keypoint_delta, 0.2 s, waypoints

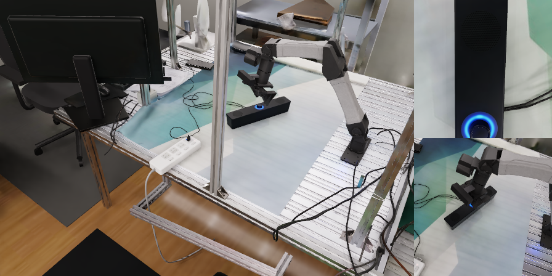R 247 818 1263, -21 97 -9, -46 -2 89, 74. Camera 914, 0 64 77, 100 0 0

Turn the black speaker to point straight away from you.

R487533496514498491513506500
